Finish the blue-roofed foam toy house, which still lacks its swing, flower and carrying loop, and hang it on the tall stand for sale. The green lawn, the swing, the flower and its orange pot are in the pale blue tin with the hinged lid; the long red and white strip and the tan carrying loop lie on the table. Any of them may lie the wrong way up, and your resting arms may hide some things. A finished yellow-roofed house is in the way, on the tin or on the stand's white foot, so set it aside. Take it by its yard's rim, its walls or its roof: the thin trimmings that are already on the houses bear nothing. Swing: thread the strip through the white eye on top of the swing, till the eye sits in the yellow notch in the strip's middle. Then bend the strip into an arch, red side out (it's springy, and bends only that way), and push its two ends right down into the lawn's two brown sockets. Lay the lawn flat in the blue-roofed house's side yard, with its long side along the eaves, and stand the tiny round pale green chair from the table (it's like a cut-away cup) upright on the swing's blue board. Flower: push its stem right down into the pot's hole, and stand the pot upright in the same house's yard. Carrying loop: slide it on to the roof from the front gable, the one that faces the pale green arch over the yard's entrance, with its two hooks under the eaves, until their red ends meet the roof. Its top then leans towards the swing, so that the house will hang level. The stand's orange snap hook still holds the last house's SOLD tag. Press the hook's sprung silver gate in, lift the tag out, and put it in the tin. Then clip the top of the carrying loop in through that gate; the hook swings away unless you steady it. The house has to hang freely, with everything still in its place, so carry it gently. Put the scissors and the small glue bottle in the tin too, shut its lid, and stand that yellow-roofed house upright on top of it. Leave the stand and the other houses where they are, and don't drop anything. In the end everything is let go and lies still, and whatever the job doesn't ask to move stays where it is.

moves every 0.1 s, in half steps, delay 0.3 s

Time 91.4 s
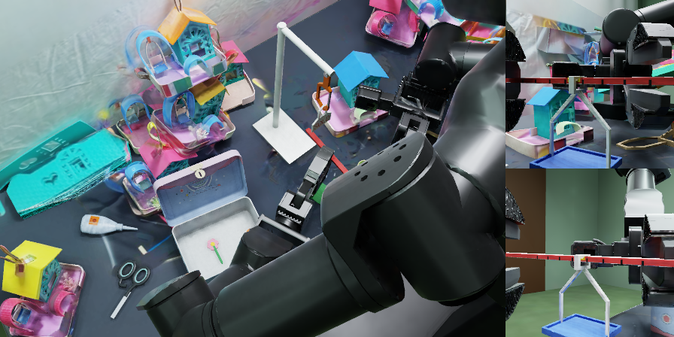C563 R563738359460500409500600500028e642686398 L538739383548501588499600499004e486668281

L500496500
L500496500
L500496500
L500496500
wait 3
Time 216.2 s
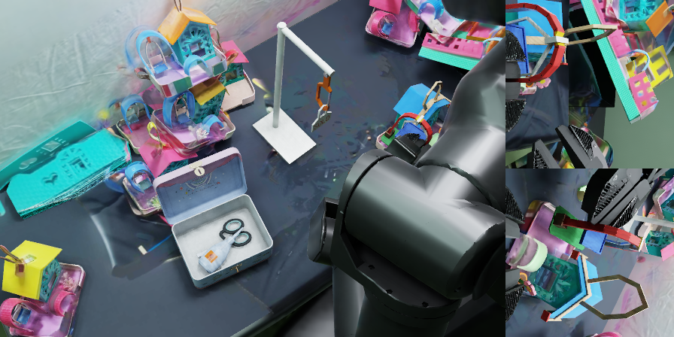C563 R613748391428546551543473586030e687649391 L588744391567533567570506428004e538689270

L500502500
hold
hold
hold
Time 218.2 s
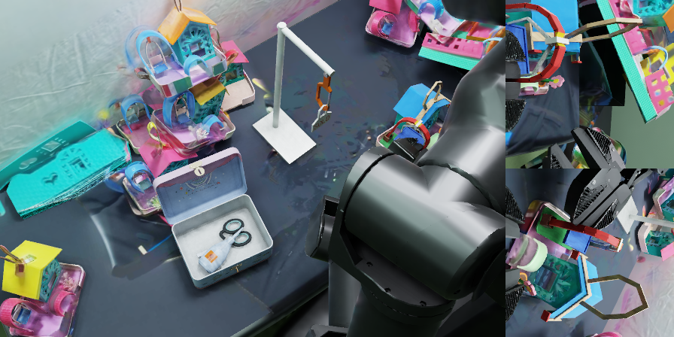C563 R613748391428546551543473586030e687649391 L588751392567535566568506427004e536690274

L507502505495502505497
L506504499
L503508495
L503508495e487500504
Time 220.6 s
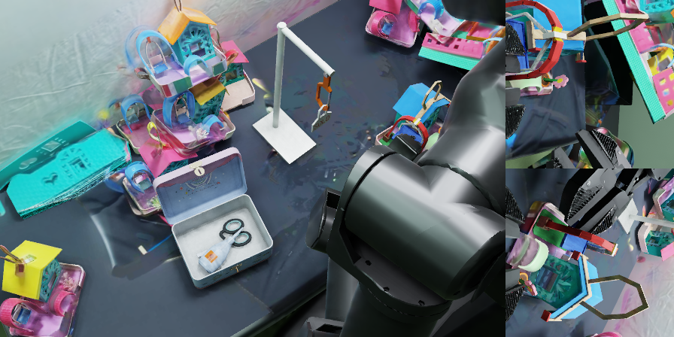C563 R613748391428546551543473586030e687649391 L588752393566539564568506427015e534690275

L491494485
L491496483
L493496485
L496498487
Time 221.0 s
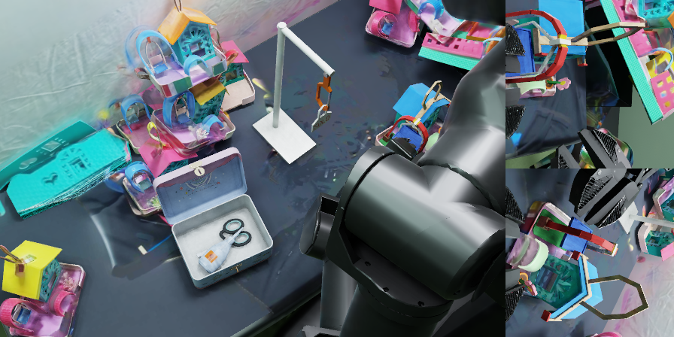C563 R613748391428546551543473586030e687649391 L585750391566539565568507427015e532689272

L496498489
L496496487
L496496487
L498500490
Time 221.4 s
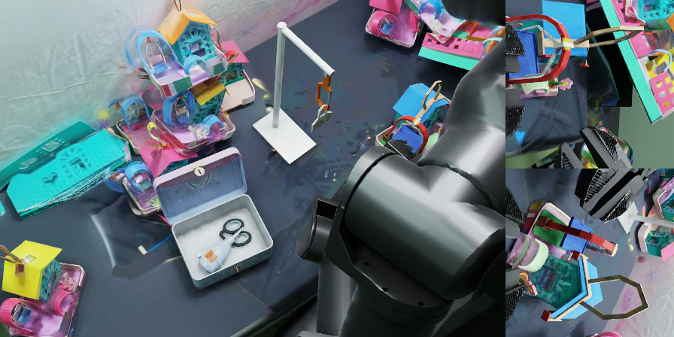C563 R613748391428546551543473586030e687649391 L583749389566539565568507427015e531688270

L501502494
L503500493
L503500493
L503500493
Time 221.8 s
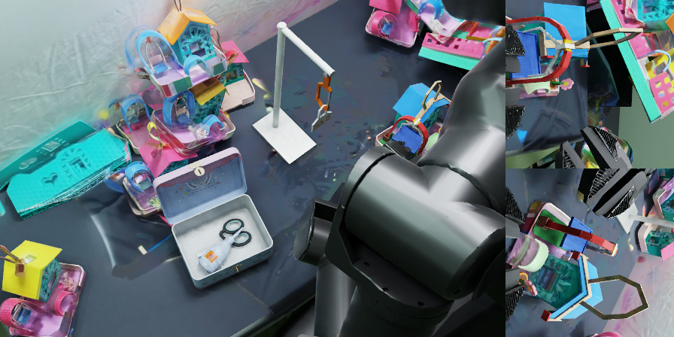C563 R613748391428546551543473586030e687649391 L582749388566539565568507427015e530688269

L501502494
L501502494
L501502496
L501502496
L501502496
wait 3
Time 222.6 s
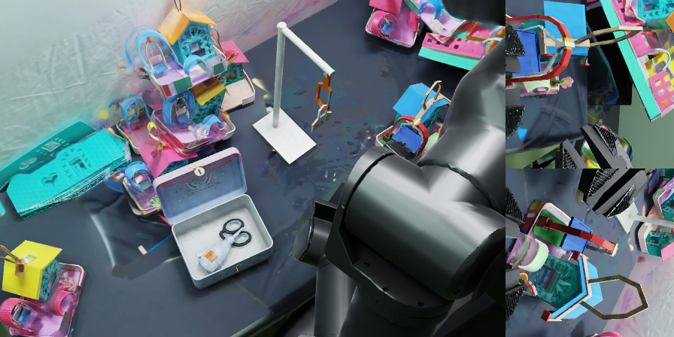C563 R613748391428546551543473586030e687649391 L582749387566539564568506427015e530688269

L486506498498486500531
L471512497498470498531
L465516496498462498524
L466514494498462498510
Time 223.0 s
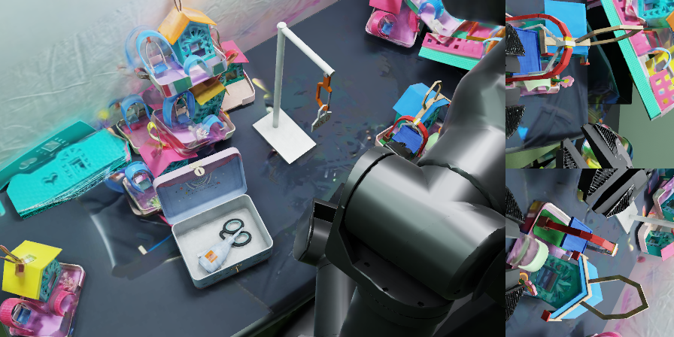C563 R613748391428546551543473586030e687649391 L582749387565539565569506427018e531688268

L465512496498462498500
L465512496498462498500
L463510498498462498500
L465510498500462498500
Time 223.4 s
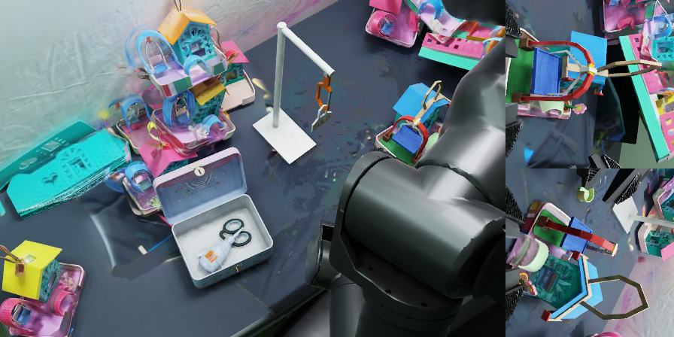C563 R613748391428546551543473586030e687649391 L575752386548540578584504446044e536685262

L467510498500466498500
L473512495498470498500
L473508499498474498500e536494496
L484504501500486498500
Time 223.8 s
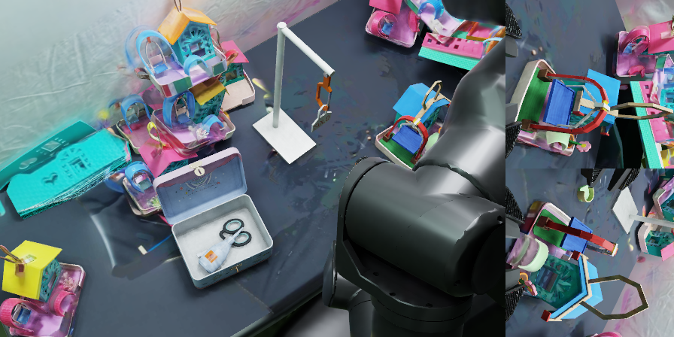C563 R613748391428546551543473586030e687649391 L569755385528541587595502469045e544683257

L484502501500488500500
L482504501500486502500
L486504500500486500500
L486504500500486500500
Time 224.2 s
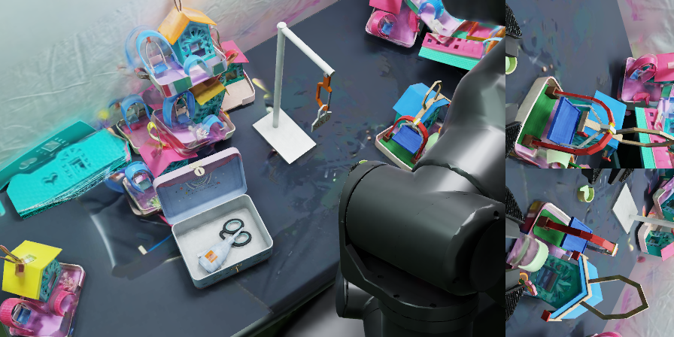C563 R613748391428546551543473586030e687649391 L565757384517542589598500481045e549682256

L484502501500486500500
L486502500500488500500
L486502500500490500500
L490500500500492500500
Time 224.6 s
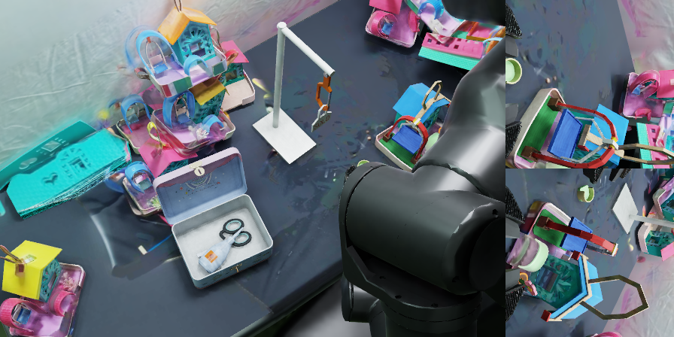C563 R613748391428546551543473586030e687649391 L563758384510542590599500489045e552681256

L494498501e492500499
L494498503e490502500
L495498505
L494498503
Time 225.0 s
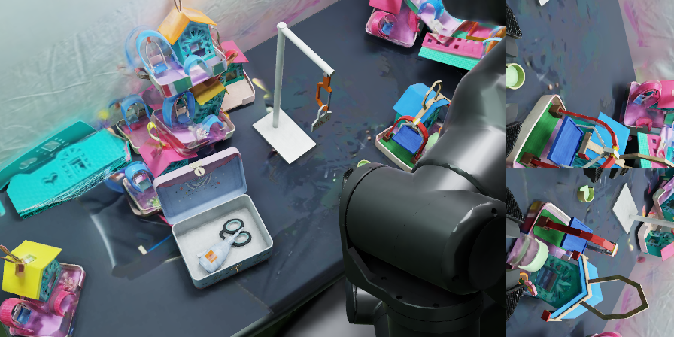C563 R613748391428546551543473586030e687649391 L562758384506542590600499494045e553681256

L496498503
L496498503
L494498503
L494498501
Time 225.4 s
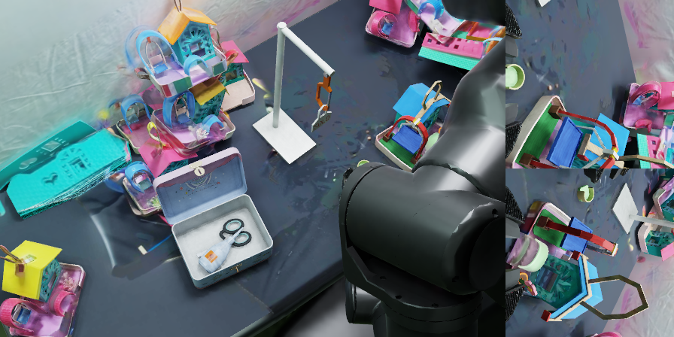C563 R613748391428546551543473586030e687649391 L562758384506542590600499494045e552681256

L494498501
L494498503
L494498503
L494498503
L494498503
L494498503
L494498503
L496498503
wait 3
L499510508500494502500
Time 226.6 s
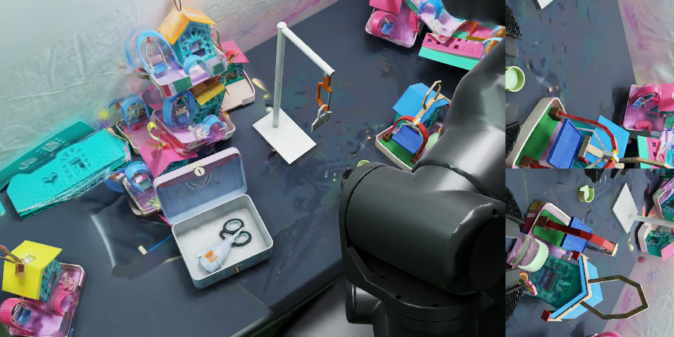C563 R613748391428546551543473586030e687649391 L561758384505542591600500495045e552681256

L498522514500488502500
L503528518500488500500
L501528516500490500500
L500518512e489512518
L501514508e480512514
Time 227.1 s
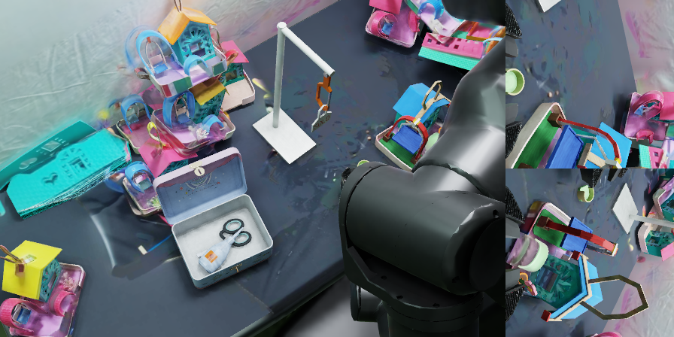C563 R613748391428546551543473586030e687649391 L561761386499542591600501501045e554683259

L501516508
L501516508
L499512508
L501506506
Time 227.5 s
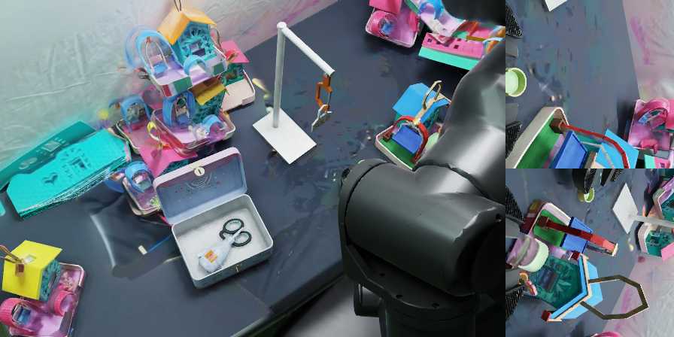C563 R613748391428546551543473586030e687649391 L561764388496542591600501504045e553685263

L501506504e479506508
L501508504e475508508
L501510504
L501510506
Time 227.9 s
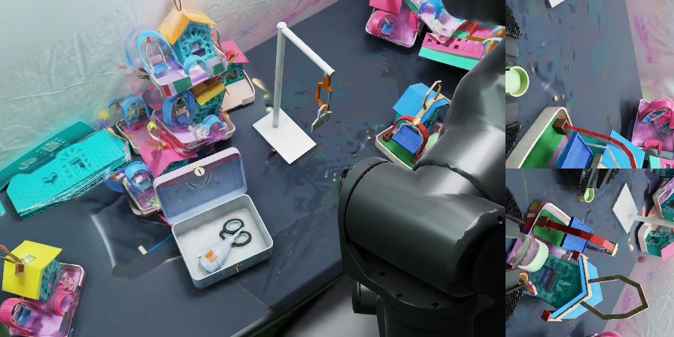C563 R613748391428546551543473586030e687649391 L561766390496542591600500504045e553686266

L501506504
hold
Le488502500
L500502498500498500495e488502500
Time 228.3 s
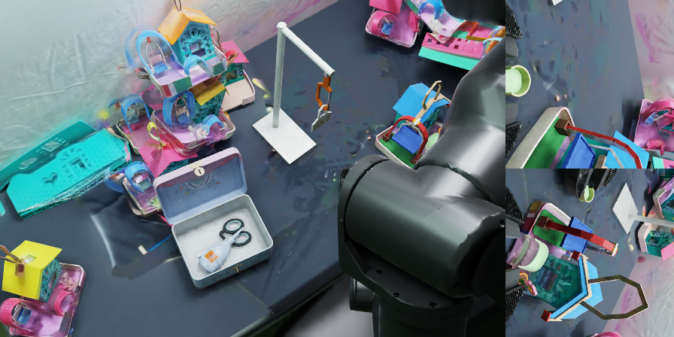C563 R613748391428546551543473586030e687649391 L561768391496542591600501504045e550687267

L500502498498500500495
L502502498500500500492
L500500498500500500492
L502502498500500500492
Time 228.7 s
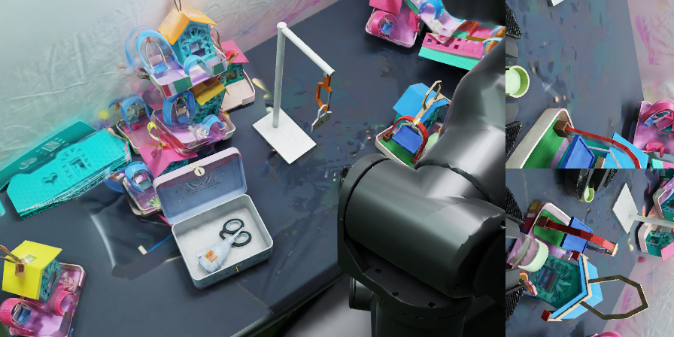C563 R613748391428546551543473586030e687649391 L561768391495542591600501505043e549688268

L500500500500500500492
L502500498500500500492
L502500498500500500492
L500500500500500500492
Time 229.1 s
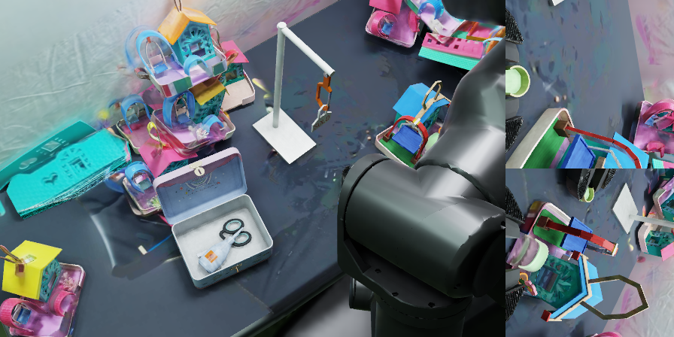C563 R613748391428546551543473586030e687649391 L561768391495542591600501505034e549688268

L500502500500502500492
L502502498500502500492
L502502498500500500492
L504502497500500500495
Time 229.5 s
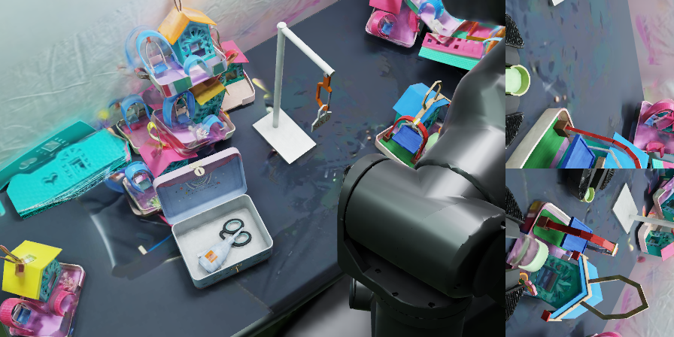C563 R613748391428546551543473586030e687649391 L561768391495542591600501505028e549688268

L504502497498500500506
hold
hold
hold
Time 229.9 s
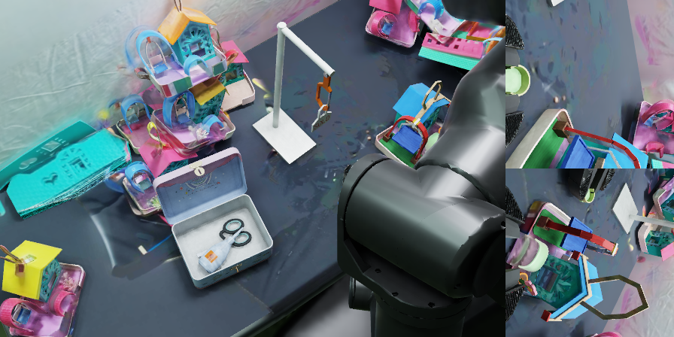C563 R613748391428546551543473586030e687649391 L561768391495542591600501505027e549688268

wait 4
L500484498
L500468498
L500452502502502500500
L498448502
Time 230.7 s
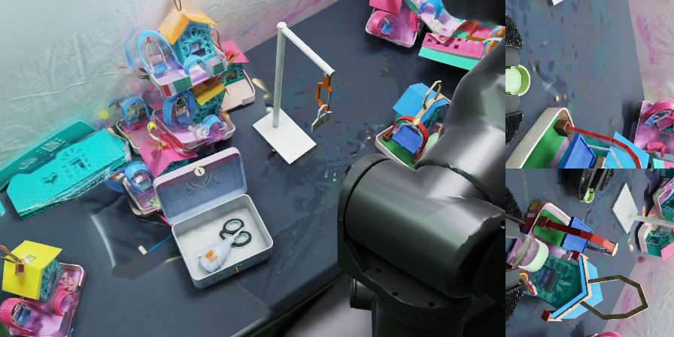C563 R613748391428546551543473586030e687649391 L561768391495543590600501505027e549687267

L502454502502510500500
L509462503502516498500
L515472503500526498500
L519476505502534500500
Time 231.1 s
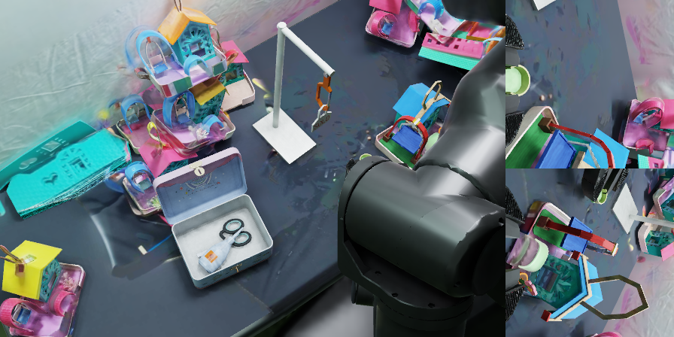C563 R613748391428546551543473586030e687649391 L561760391496543590600501504027e547685262

L517482505502536500500
L517486505502534500500
L517484507502532500500
L517486505500534500500
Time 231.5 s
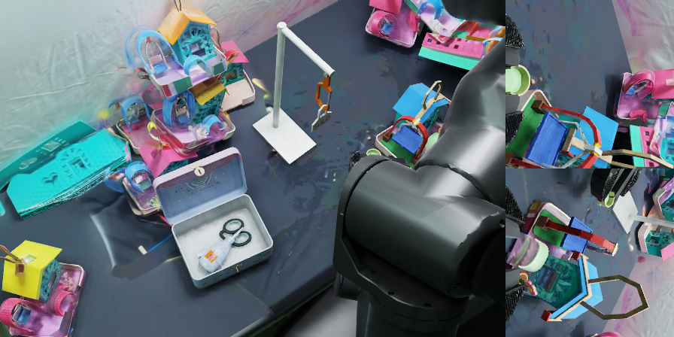C563 R613748391428546551543473586030e687649391 L564755390516543589598500482027e539685260

L517486503500534500500
L515486503502534500500
L521486504502538500500
L519488505502540500500
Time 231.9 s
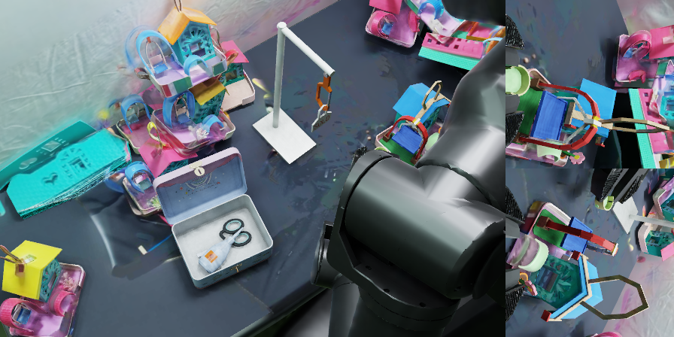C563 R613748391428546551543473586030e687649391 L567753391533543584593500463027e531685262

L511490504502524500500
L507494505500516500500
L518494501500518498500
L511494506500516500500
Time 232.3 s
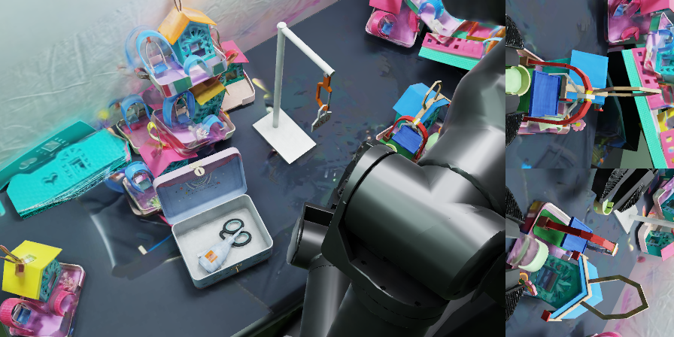C563 R613748391428546551543473586030e687649391 L570751391552542574582501442027e524686267

L511494506500510500500
L511496506
L513496506
L513498506
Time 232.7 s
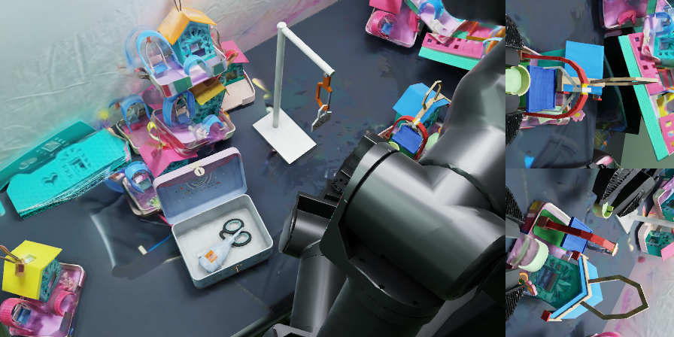C563 R613748391428546551543473586030e687649391 L572750392558543569576501435027e521687271

L511498504
L509498503
L504498501
L504498499
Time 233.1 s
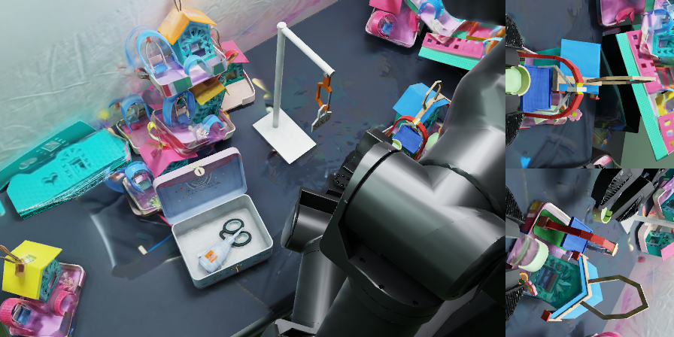C563 R613748391428546551543473586030e687649391 L574750393559543568576501434027e522687272

L504498499
L504498499
L504498499
L504498499
L504498499
L504498499
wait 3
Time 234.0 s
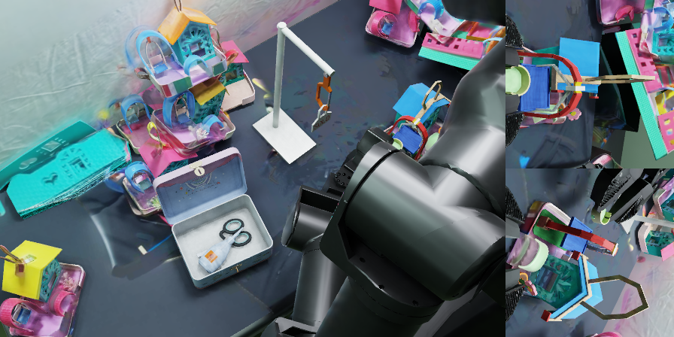C563 R613748391428546551543473586030e687649391 L574750394559543568575501434027e522688273

hold
L511500506502504500500
L520500513502506500500
L523500516500506500500
L521500515
L517502513
L515504514
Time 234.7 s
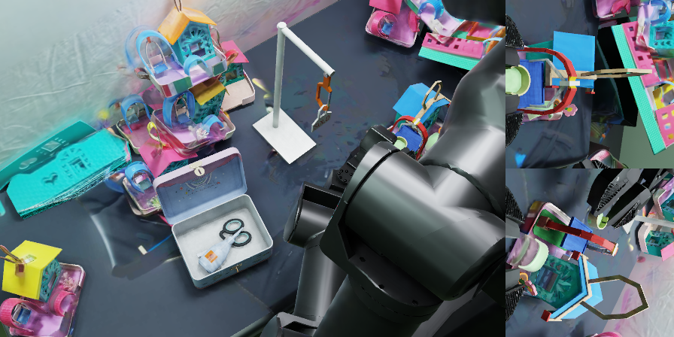C563 R613748391428546551543473586030e687649391 L577750395562542566573501432027e523688275

L506504509
L503502508
L503504508
L506502509
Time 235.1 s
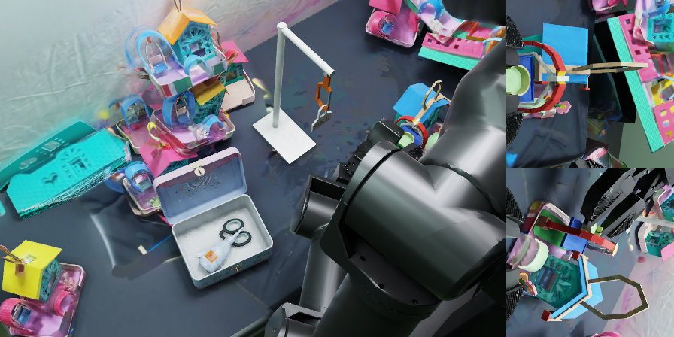C563 R613748391428546551543473586030e687649391 L581750398563542565572501431027e524689278

L504502510
L504504510
L504504511
L502502510
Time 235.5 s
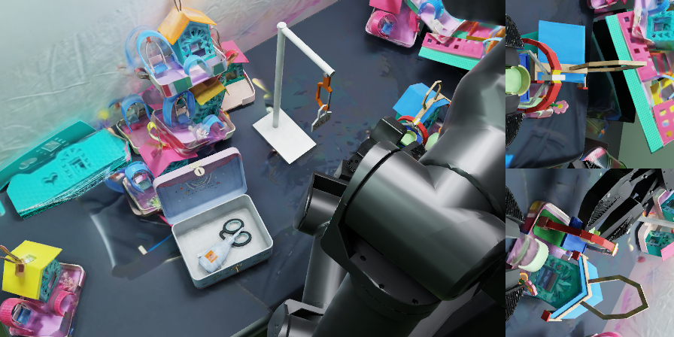C563 R613748391428546551543473586030e687649391 L582750399563542565572500430027e525690279

L497502507
L494502503
L494502503
L494502503
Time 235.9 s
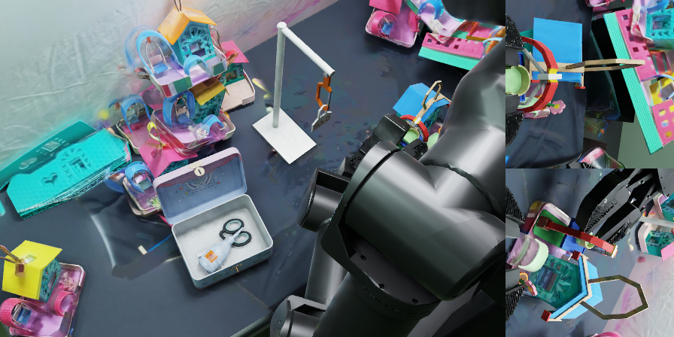C563 R613748391428546551543473586030e687649391 L583750400563542565572500430027e526690281

L494500503
L494500503
L496500503
L494502503
L494502503
L494502503
L494502503
L494500503
L496500503
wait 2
L499504504
L499508504
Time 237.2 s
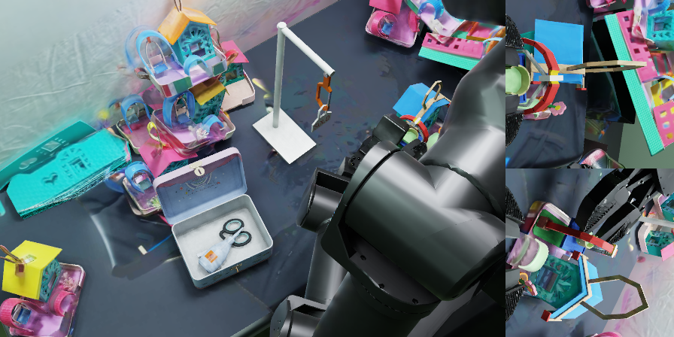C563 R613748391428546551543473586030e687649391 L583751400563542565572500430027e526690281

L501508506
L501508506
L501504506
hold
hold
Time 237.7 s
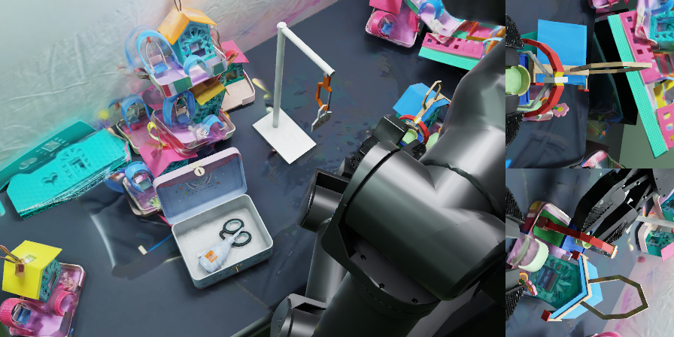C563 R613748391428546551543473586030e687649391 L583752401563543565572500431027e526691281

hold
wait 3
L500500500500502500514
L500500500500502500510
L500500498500502498507
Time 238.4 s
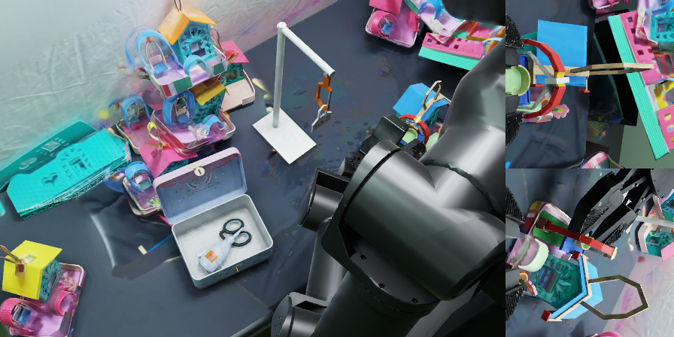C563 R613748391428546551543473586030e687649391 L583752401562542566572501431027e526691282

L504500497
L504500497
L504498497
L503500495
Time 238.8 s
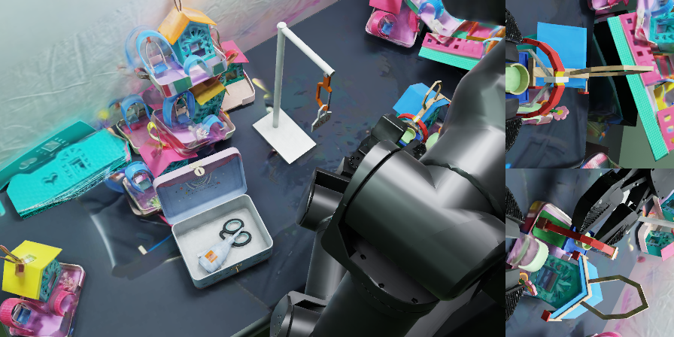C563 R613748391428546551543473586030e687649391 L583753402563542566572501431035e526691283

L496498490
L491496485
L481494475
L480494469
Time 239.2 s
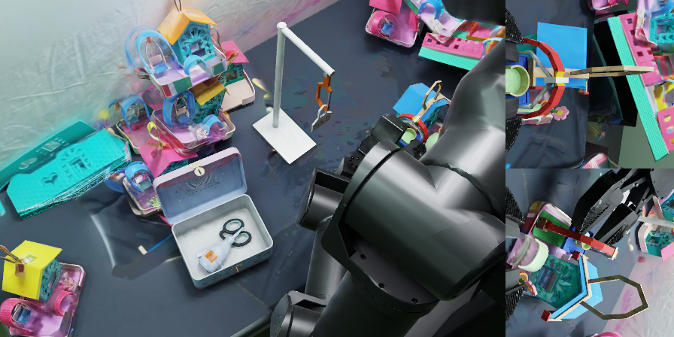C563 R613748391428546551543473586030e687649391 L583752402563542566572501431035e526691282

L483496473
L488496478
L490496479
L491498481
